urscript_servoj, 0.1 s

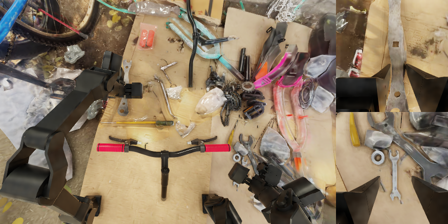R joints -61 56 29 -48 -9 -29, 111 -375 46, 27 -15 -95, -51 -86 -1, 58. L joints -12 121 92 -45 0 -12, 451 131 41, 26 -5 -96, -2 -100 5, 24. Camera 216 -35 637, 24 -4 -97, 0 -100 4
servoj([-1.0663, 0.9744, 0.5103, -0.8376, -0.1642, -0.5104]) # right
rq_move(83) # right
servoj([-0.2103, 2.1159, 1.5974, -0.7855, -0.0004, -0.2035]) # left
rq_move(183) # left

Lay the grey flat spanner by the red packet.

rq_move(84) # right
servoj([-0.2114, 2.1297, 1.5758, -0.7525, -0.0030, -0.2080]) # left
rq_move(255) # left
